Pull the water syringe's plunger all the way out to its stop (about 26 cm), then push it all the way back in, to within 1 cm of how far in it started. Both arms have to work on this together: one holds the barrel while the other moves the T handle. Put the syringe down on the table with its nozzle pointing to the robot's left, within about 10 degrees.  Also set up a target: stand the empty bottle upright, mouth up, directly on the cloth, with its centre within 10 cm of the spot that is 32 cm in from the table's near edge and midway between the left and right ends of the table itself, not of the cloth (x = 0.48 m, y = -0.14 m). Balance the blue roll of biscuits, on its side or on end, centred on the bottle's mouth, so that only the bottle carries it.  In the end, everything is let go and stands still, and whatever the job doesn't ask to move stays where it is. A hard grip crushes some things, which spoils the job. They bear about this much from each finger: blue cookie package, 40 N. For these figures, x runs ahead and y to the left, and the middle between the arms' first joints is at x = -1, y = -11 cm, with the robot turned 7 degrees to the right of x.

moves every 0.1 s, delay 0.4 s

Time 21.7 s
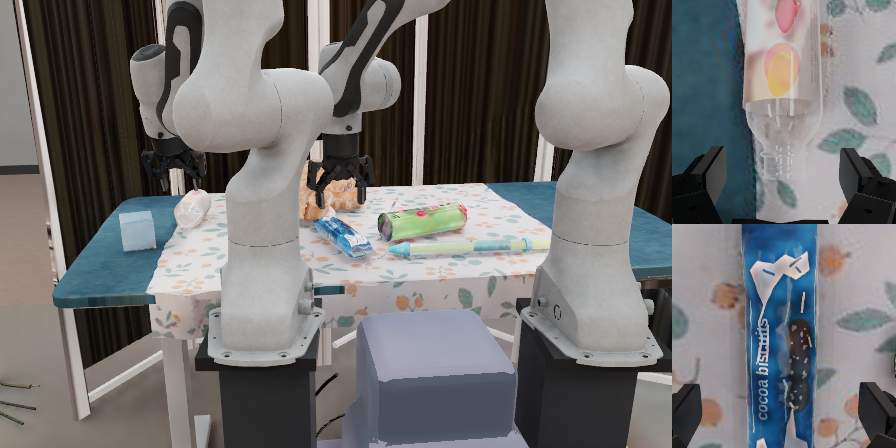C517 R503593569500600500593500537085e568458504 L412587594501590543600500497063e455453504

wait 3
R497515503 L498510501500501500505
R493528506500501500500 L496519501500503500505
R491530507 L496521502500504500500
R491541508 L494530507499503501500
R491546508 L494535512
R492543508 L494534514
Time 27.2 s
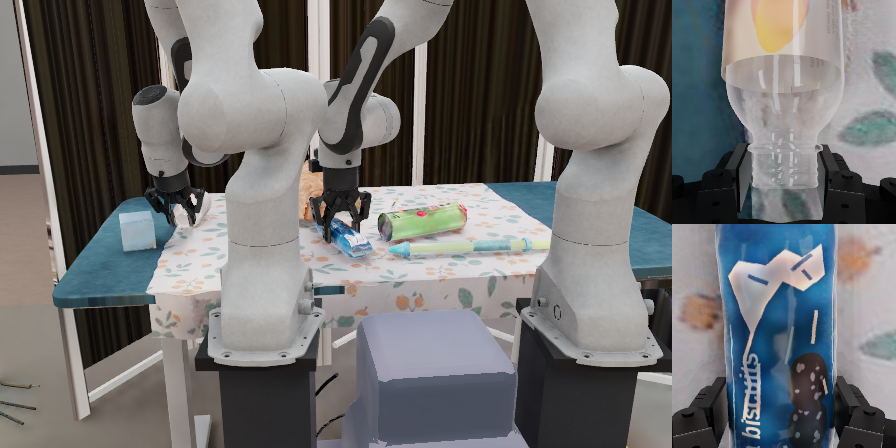C517 R503611570501600500593499536051e561466513 L411608594502591542600500495034e438465515

hold
hold
hold
hold
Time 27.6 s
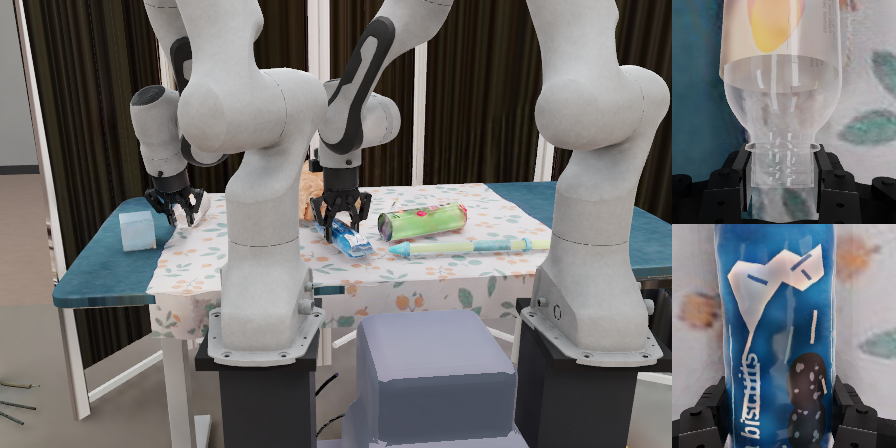C517 R503611570501600500593499536048e561466513 L410608594502591542600500495030e438465514

R499492496 L501490501
R499484491 L501479501
R504471485 L503462500498499500490
R504474487 L504463498497499501490
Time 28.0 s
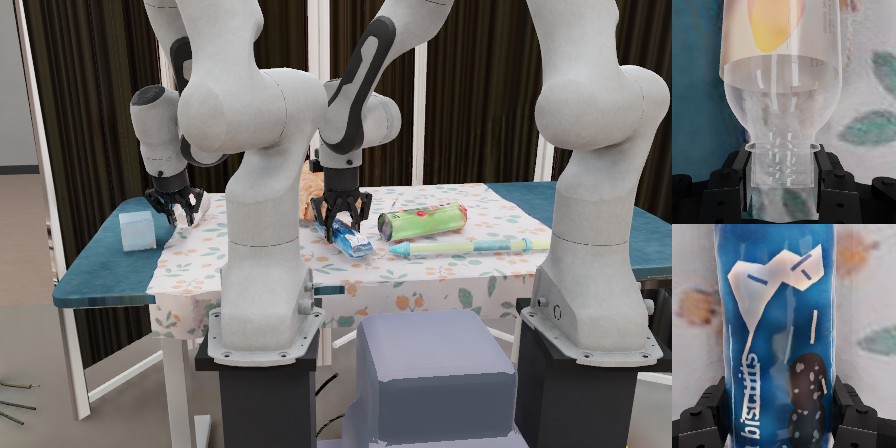C517 R503611569501600500593499536048e561466512 L410607594502591542600500495030e438464514

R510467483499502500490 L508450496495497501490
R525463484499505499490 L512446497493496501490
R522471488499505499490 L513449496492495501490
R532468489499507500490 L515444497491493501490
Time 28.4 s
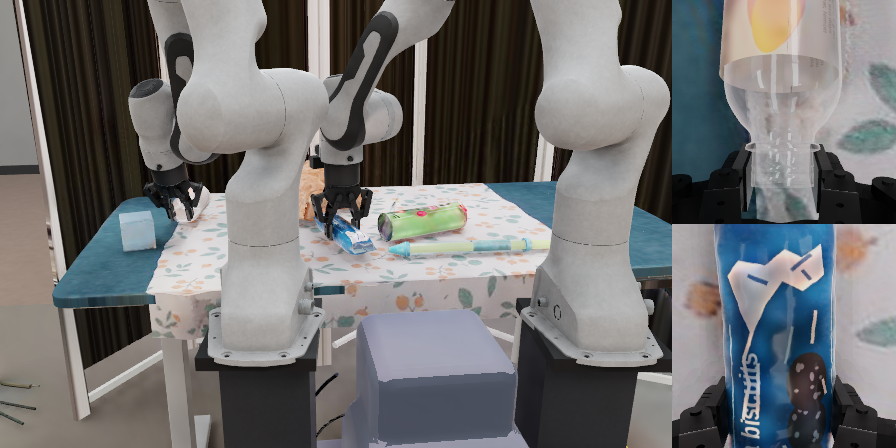C517 R503607568500600501593500537048e563464510 L410603595503591541600499495030e442462513

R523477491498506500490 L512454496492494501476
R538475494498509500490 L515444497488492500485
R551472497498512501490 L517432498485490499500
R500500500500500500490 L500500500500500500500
